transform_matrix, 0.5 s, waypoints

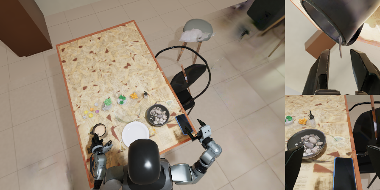R 243 -268 199, 86 42 -29, 42 -91 -7, 82. L 211 304 107, 81 39 -44, -58 46 -67, 27. Camera 17 18 1082, 43 -1 -90, -3 -100 0
right matrix: 0.289 0.417 0.862 0.243 0.061 -0.906 0.418 -0.268 0.956 -0.068 -0.287 0.199; gripper: 0.082
left matrix: 0.056 -0.584 0.810 0.211 -0.797 0.462 0.388 0.304 -0.601 -0.667 -0.440 0.107; gripper: 0.027

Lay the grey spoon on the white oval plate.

right matrix: 0.288 0.417 0.862 0.243 0.061 -0.906 0.418 -0.268 0.956 -0.068 -0.287 0.199
left matrix: 0.060 -0.580 0.812 0.213 -0.800 0.459 0.387 0.305 -0.597 -0.673 -0.437 0.106; gripper: 0.000
